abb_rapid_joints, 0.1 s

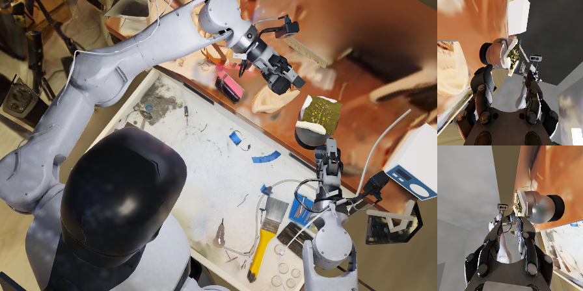R joints 41 4 -31 -130 88 11 -6, 473 -240 456, 86 49 -15, -13 -9 -99, 29. L joints -2 -79 -24 -45 -49 18 -66, 555 -89 443, -1 -92 -39, -2 -39 92, 65. Camera 37 -237 1659, 23 16 -96, 58 -81 0
T_ROB_R: MoveAbsJ [40.9,4.0,-31.0,-129.5,88.4,11.3,-6.1], vmax, fine, tool0;
T_ROB_R: g_MoveTo 29.2;
T_ROB_L: MoveAbsJ [-2.5,-79.2,-23.6,-44.7,-49.0,18.2,-65.9], vmax, fine, tool0;
T_ROB_L: g_MoveTo 65.0;

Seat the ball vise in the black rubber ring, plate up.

Stop;
